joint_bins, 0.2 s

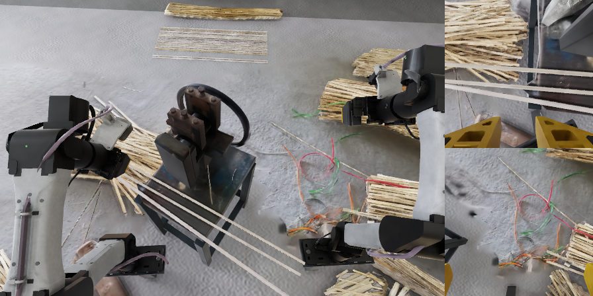R joints -12 76 98 -83 -5 -10, 274 -353 597, 49 -1 -87, -1 -100 1, 94. L joints -1 61 83 -89 8 25, 189 285 564, 39 -14 -91, -45 -89 -5, 24. Camera -136 40 1144, 52 -2 -86, -4 -100 0

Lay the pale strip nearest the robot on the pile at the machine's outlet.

128 128 128 128 128 128 255 77 115 116 124 121 121 63
